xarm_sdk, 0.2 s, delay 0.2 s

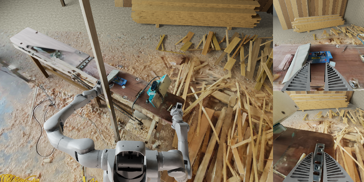R 555 -398 23, 73 -23 -64, -27 -96 3, 28. L 726 220 119, 76 -39 -53, -46 -89 0, 41. Camera -161 -19 1346, 55 0 -83, 2 -100 2
right.set_servo_cartesian([554.8, -398.1, 23.4, 177.0, -49.9, -13.2])
right.set_gripper_position(195)
left.set_servo_cartesian([725.9, 219.8, 119.3, 180.0, -58.2, -27.3])
left.set_gripper_position(289)

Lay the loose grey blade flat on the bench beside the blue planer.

right.set_servo_cartesian([552.1, -399.6, 21.8, 176.7, -49.9, -13.1])
right.set_gripper_position(0)
left.set_gripper_position(298)
